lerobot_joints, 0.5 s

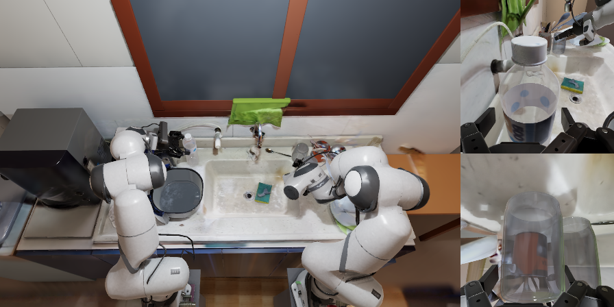R joints -38 23 38 -142 -133 128 -29, 568 -379 90, 70 -48 -52, 56 83 0, 85. L joints 6 39 11 -99 -72 97 137, 642 246 156, 9 -90 -42, -99 -11 1, 88. Camera -124 42 1277, 54 0 -84, -1 -100 0
{"right_j1.pos": -37.6, "right_j2.pos": 23.2, "right_j3.pos": 38.1, "right_j4.pos": -141.9, "right_j5.pos": -133.5, "right_j6.pos": 127.6, "right_j7.pos": -29.2, "right_grip.pos": 96, "left_j1.pos": 6.4, "left_j2.pos": 38.7, "left_j3.pos": 11.3, "left_j4.pos": -99.1, "left_j5.pos": -71.5, "left_j6.pos": 97.4, "left_j7.pos": 137.4, "left_grip.pos": 100}

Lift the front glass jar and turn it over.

{"right_j1.pos": -37.7, "right_j2.pos": 23.1, "right_j3.pos": 37.9, "right_j4.pos": -141.4, "right_j5.pos": -133.8, "right_j6.pos": 128.8, "right_j7.pos": -29.2, "right_grip.pos": 39, "left_j1.pos": 6.4, "left_j2.pos": 38.7, "left_j3.pos": 11.3, "left_j4.pos": -99.1, "left_j5.pos": -71.5, "left_j6.pos": 97.4, "left_j7.pos": 137.4, "left_grip.pos": 100}
